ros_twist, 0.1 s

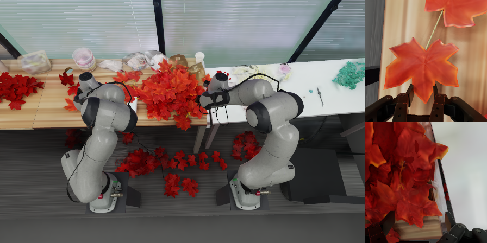R 507 -201 71, 3 13 -99, -19 -97 -14, 88. L 505 531 53, -2 16 -99, 100 9 -1, 37. Camera -175 -14 1323, 41 -3 -91, -2 -100 2

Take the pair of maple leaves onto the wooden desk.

right_twist: {linear: {x: 0.003, y: 0.005, z: -0.022}, angular: {x: 0.00, y: 0.00, z: 0.00}}
right_gripper: {position: 0.088}
left_twist: {linear: {x: 0.007, y: 0.026, z: -0.019}, angular: {x: -0.03, y: -0.01, z: 0.09}}
left_gripper: {position: 0.022}
